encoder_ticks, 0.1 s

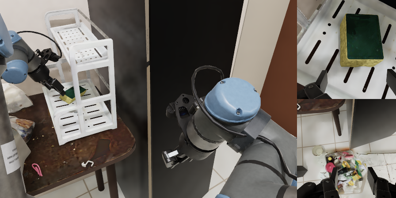R joints -25 -74 -134 -39 79 25, 345 -57 190, 34 25 -91, 60 -80 0, 48. L joints -59 -121 -95 -41 69 50, 708 516 83, 36 -21 -91, -40 -92 5, 87. Camera -101 -70 698, 79 17 -58, 21 -98 0
1767,1201,522,1603,2942,2337,48,1377,666,966,1584,2832,2619,87

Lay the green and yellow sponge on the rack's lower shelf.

1767,1201,522,1603,2942,2337,47,1398,719,918,1665,2838,2648,87
